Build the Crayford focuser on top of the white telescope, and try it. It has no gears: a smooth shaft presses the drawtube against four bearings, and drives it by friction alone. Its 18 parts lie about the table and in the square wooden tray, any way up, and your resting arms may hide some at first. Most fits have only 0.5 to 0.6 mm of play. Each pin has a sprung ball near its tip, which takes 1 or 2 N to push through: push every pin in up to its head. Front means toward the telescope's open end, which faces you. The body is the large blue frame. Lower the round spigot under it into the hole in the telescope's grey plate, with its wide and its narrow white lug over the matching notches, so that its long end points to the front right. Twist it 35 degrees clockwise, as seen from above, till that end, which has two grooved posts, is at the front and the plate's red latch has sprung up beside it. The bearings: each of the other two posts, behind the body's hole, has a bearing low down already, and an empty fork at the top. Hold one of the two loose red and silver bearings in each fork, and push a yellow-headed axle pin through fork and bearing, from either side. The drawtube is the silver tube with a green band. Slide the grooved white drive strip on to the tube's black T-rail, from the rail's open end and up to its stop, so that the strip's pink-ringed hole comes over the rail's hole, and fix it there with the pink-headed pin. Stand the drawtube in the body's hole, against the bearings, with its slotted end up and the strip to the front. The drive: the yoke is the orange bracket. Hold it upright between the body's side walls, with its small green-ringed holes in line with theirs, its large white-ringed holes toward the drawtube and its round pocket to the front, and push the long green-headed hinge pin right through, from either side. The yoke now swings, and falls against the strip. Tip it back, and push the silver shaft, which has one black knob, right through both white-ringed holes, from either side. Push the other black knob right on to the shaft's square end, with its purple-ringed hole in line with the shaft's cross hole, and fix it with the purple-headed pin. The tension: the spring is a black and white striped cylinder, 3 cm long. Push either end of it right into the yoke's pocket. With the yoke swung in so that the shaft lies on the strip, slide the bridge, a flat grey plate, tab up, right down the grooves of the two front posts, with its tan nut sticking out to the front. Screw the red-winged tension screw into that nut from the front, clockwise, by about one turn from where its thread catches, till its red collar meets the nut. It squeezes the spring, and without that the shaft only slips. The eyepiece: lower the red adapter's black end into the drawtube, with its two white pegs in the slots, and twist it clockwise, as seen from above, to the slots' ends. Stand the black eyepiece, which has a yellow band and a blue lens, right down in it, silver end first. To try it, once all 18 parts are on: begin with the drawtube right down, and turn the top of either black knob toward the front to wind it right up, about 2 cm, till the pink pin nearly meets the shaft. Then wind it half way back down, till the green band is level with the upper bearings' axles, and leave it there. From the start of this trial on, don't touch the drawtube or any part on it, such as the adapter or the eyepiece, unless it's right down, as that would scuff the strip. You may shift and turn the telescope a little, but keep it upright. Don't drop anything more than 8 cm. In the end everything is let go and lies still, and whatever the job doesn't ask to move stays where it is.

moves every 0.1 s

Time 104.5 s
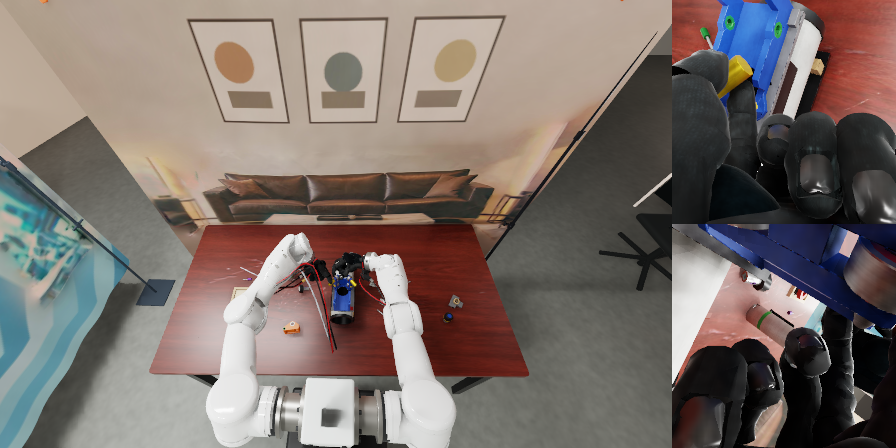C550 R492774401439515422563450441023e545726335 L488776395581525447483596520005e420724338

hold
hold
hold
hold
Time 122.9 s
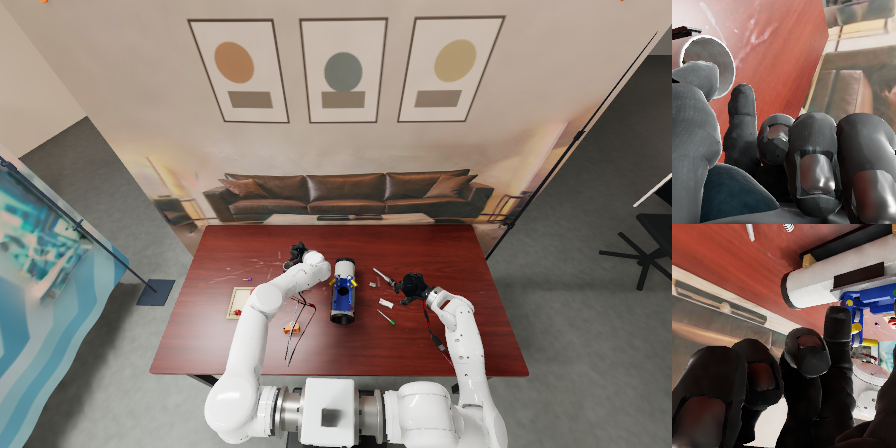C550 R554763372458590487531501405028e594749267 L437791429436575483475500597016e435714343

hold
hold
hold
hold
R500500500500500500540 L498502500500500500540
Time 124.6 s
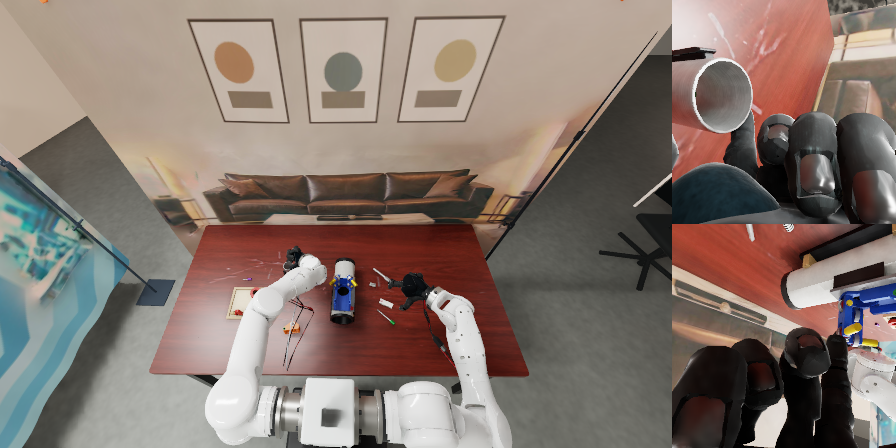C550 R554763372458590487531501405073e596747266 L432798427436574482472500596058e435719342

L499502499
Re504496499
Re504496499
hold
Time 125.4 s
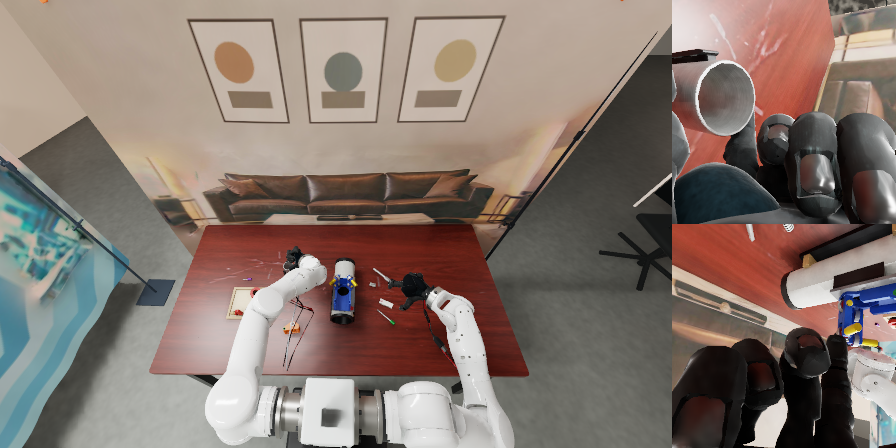C550 R554763372458590487531501405073e596746266 L431799427436574481472500596047e435719342

L500500500500500500490
hold
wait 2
L500500501500500500506
hold
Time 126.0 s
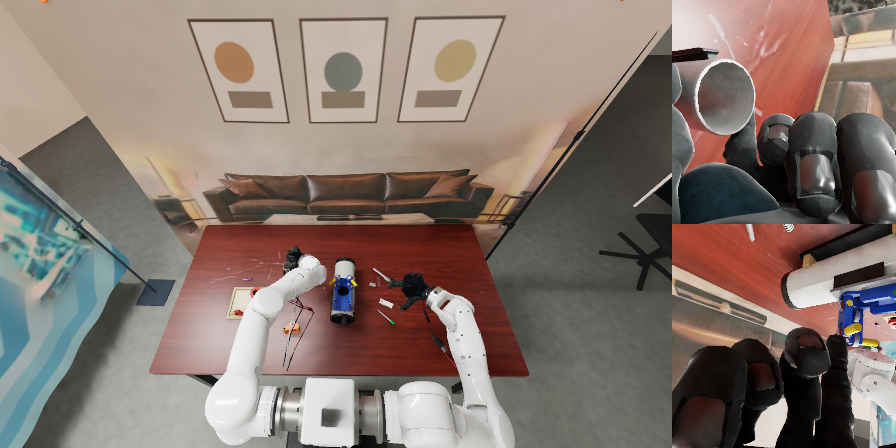C550 R554763372458590487531501405073e597746266 L431799427436574481472500596045e435719342

hold
hold
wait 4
L500489500
L500479500
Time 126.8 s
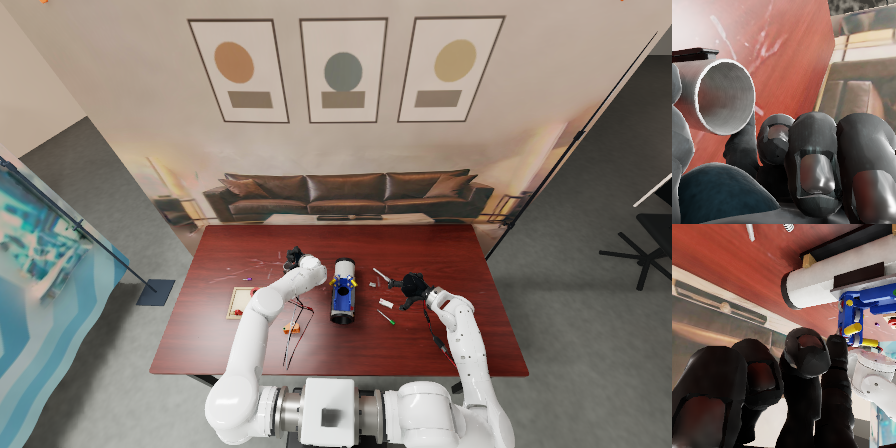C550 R554763372458590487531501405073e597746266 L432797427436574481472501596045e433717342

L500469501503504500500
L500466500505507500500
L501467496506512499500
L501468495508515498500
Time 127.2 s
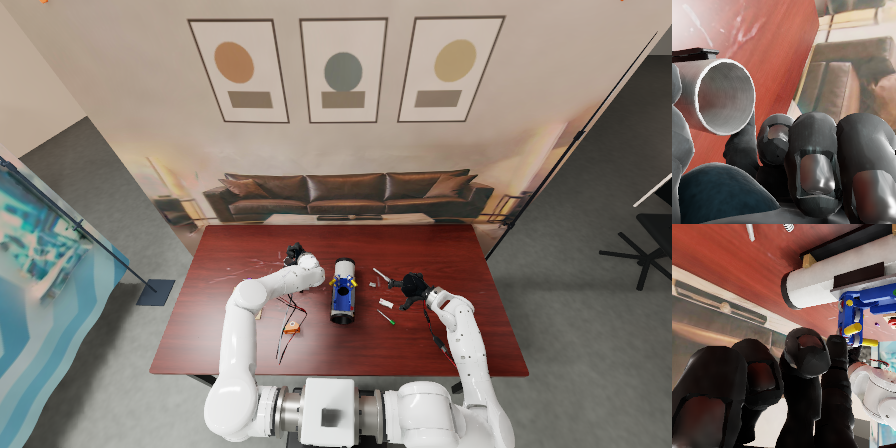C550 R554763372458590487531501405073e597746266 L434785426435576495485494599045e422706343

L502469492508516498500
L502469491508516498500
L505470490508517498500
L505471490508517498500
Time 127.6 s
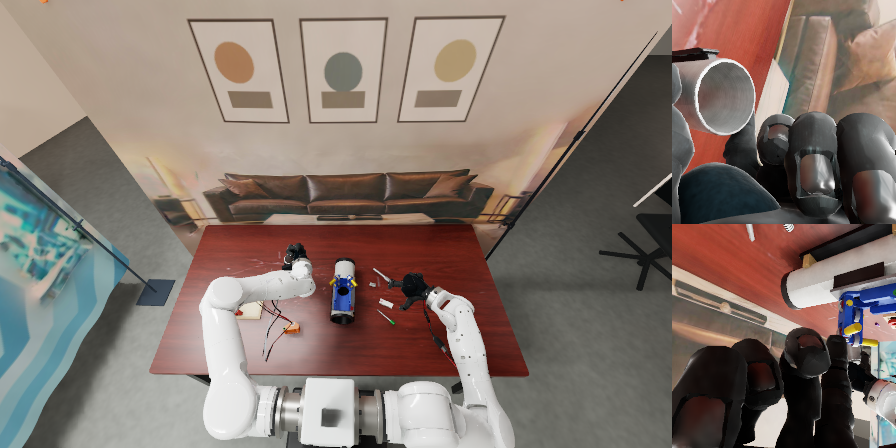C550 R554763372458590487531501405073e597746266 L438774423439577520510482598045e407696339

L506473489508516498500e465486482
L506473488508516498500e466489481
L507476486508516497500
L508476486508516498500
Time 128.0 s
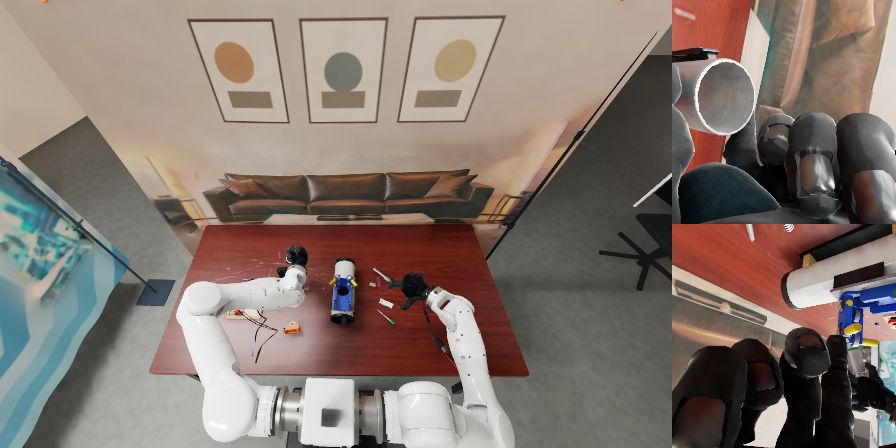C550 R554763372458590487531501405073e597746266 L442764419449575543533471590045e395691333

L508478485508515498500
L510478485508516498500
L511480484508516498500
L511481484508516497500
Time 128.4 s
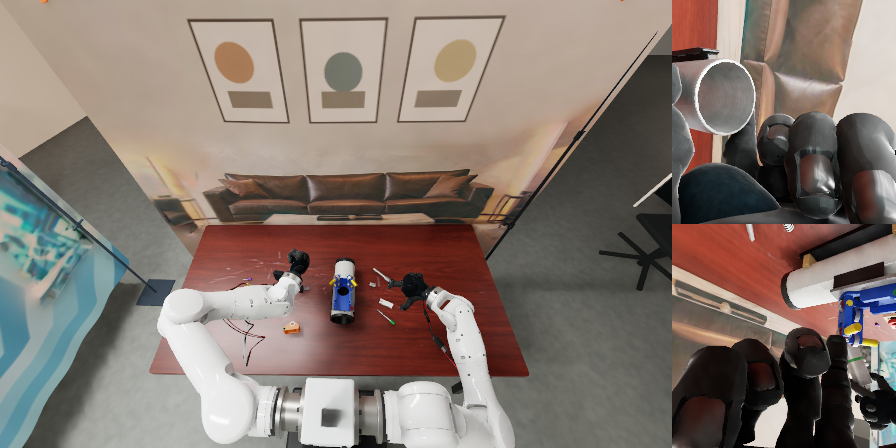C550 R554763372458590487531501405073e597746266 L448756412464570562552460575045e386689325

L512483483508516497500e476506476
L512484483508515498500e478508476
L512488482507515498500
L514489481507516497500
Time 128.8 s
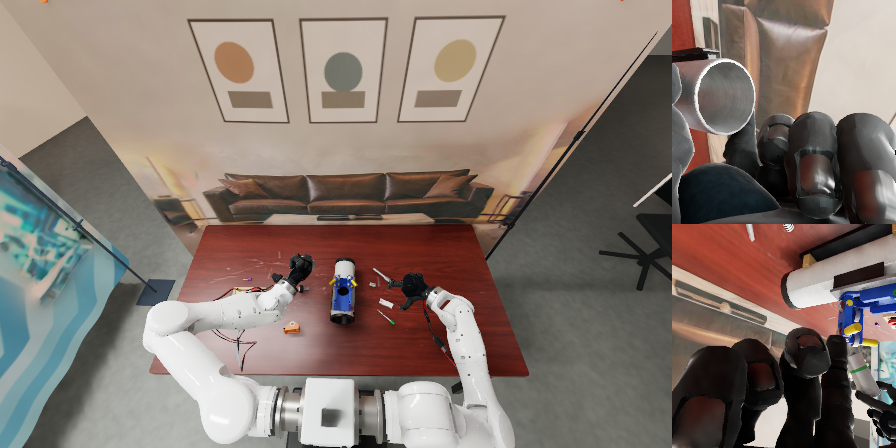C550 R554763372458590487531501405073e597746266 L455750405483562576567451555045e379691318

L514491481508516497500
L514491482508515498500
L515494482508515498500
L516494481508516498500e491512488
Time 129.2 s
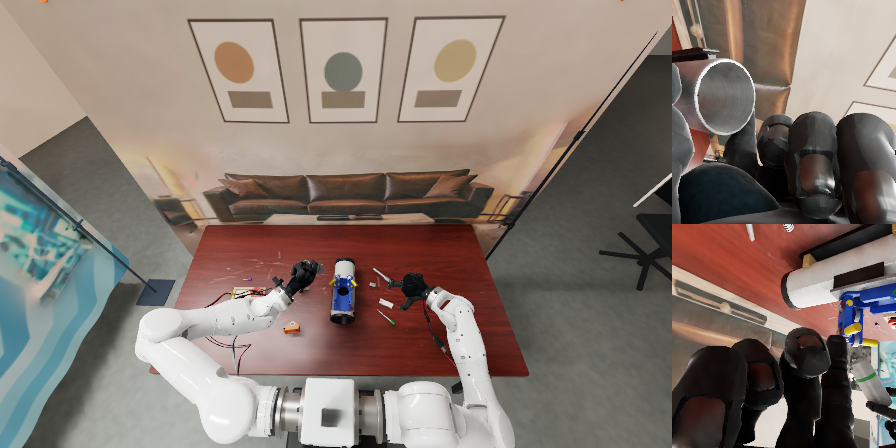C550 R554763372458590487531501405073e597746266 L463746397505553585576443531045e375693313

L516497482507516498500e492514489
L514497483507515498500
L515498483508516498500
L516498483508516498500
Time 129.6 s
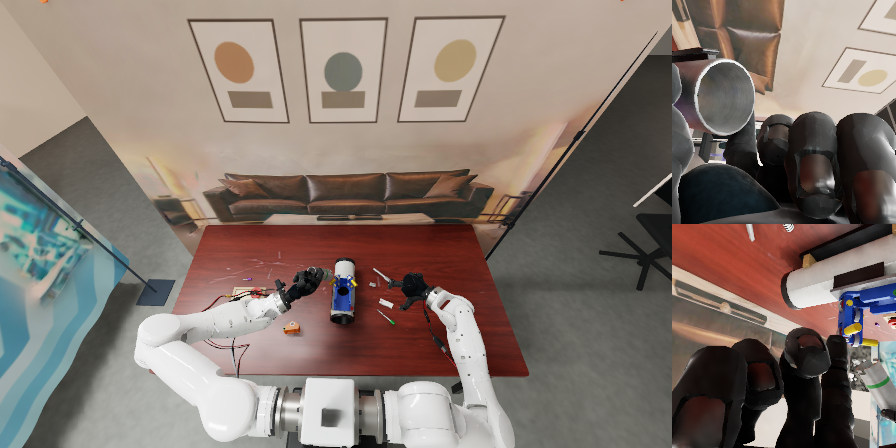C550 R554763372458590487531501405073e597746266 L470744390527543586579439506045e374697312

L517500483508516498500e501514502
L519501483508516498500e502517503
L517503484508516498500
L518504483508516498500
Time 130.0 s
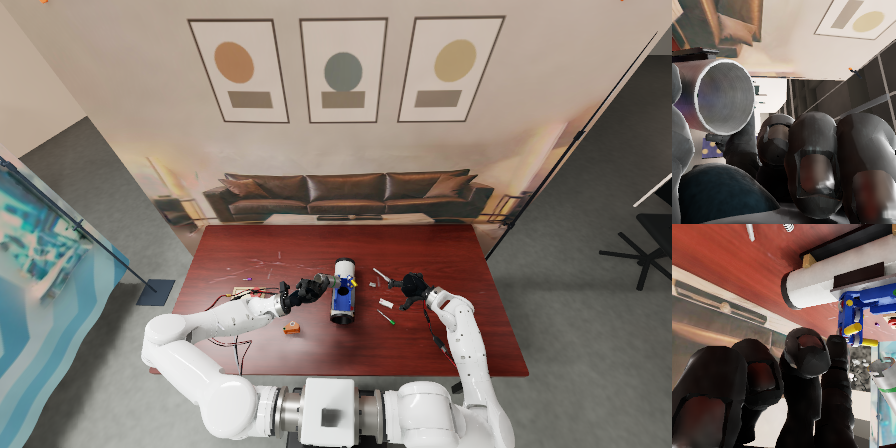C550 R554763372458590487531501405073e597746266 L477745382548532582575438480045e375702314

L519504483508517498500
L520504484508517498500e508520509
L519506486508516499500e508524507
L515507488506513498500
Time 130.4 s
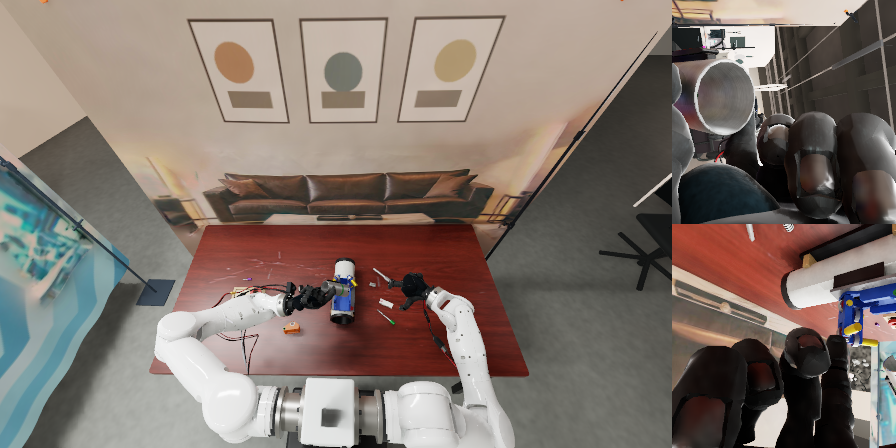C550 R554763372458590487531501405073e597746266 L485746375567522571566440456045e379708318

L511506491504510498500
L510504493504508499500
L508503494504507499500e505518500
L507503495503506499500e503521497
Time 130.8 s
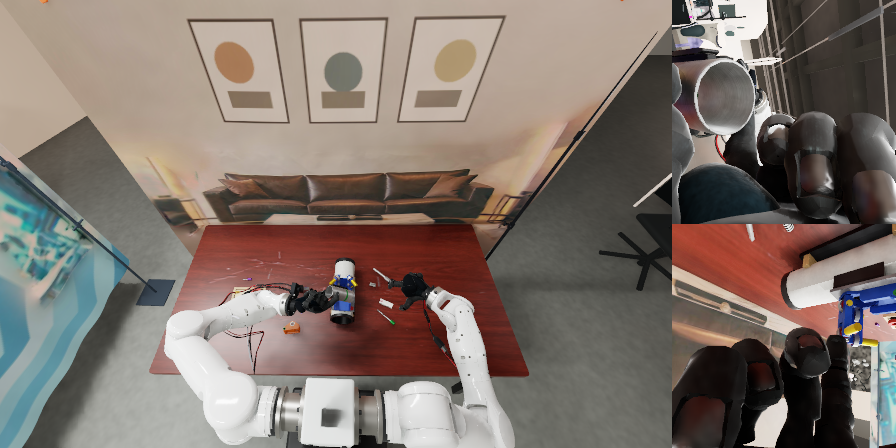C550 R554763372458590487531501405073e597746266 L488748372576517563559442444045e382713320

L505503497502505498500
L503503497502503499500
L504502497502503499500
L504502497502505499500e504515498
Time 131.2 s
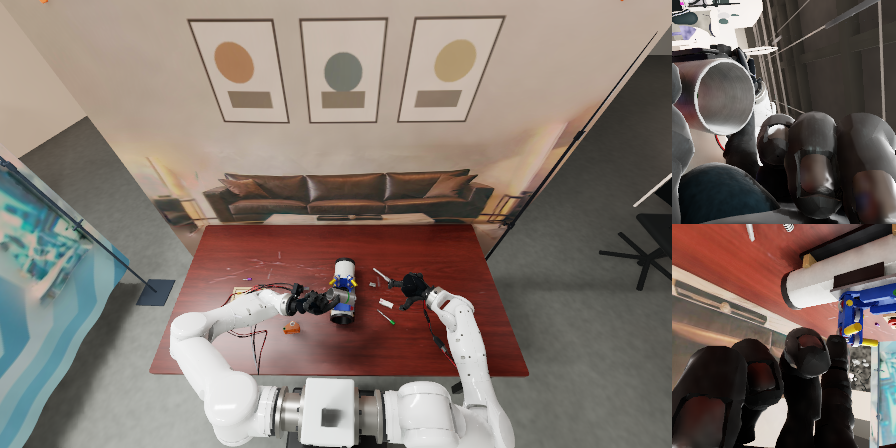C550 R554763372458590487531501405073e597746266 L490749370580515558555443439045e384717320

L506502497503506499500e505518497
L503501499
L502501499
hold
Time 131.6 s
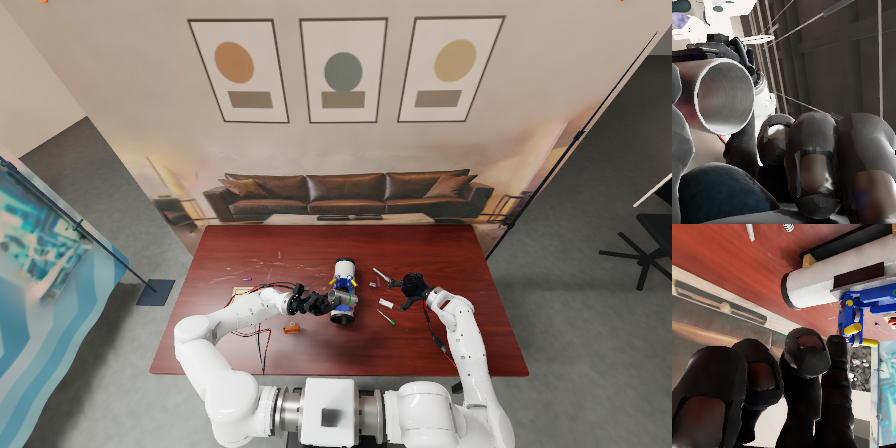C550 R554763372458590487531501405073e596746266 L491750369582513556552444436045e385721319

hold
hold
R500507503500504499460
R499515506500508499460
R496526509500512499482
